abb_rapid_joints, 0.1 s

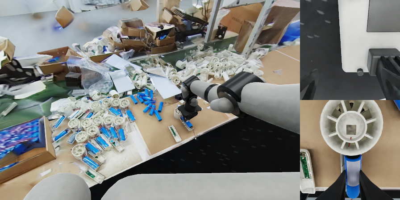R joints -45 -9 -23 -20 0 58 -24, 545 -143 51, 0 1 -100, 42 -91 -1, 18. L joints 51 17 -1 -95 1 42 1, 77 186 -209, 0 0 -100, 0 -100 0, 89. Torso joints 701. Base. Camera 64 62 694, 70 -1 -72, -1 -100 0
T_ROB_R: MoveAbsJ [-44.5,-8.7,-23.1,-19.6,-0.3,58.3,-23.8], vmax, fine, tool0;
T_ROB_R: g_MoveTo 18.0;
T_ROB_L: MoveAbsJ [50.6,17.2,-0.7,-95.4,1.3,42.0,1.2], vmax, fine, tool0;
T_ROB_L: g_MoveTo 89.4;
Set_torso [700.8];
Set_base [0.0,0.0,0.0];

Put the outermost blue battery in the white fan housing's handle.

T_ROB_R: MoveAbsJ [-43.6,-8.6,-22.7,-20.4,-0.4,58.6,-23.8], vmax, fine, tool0;
T_ROB_R: g_MoveTo 0.0;
T_ROB_L: g_MoveTo 89.3;
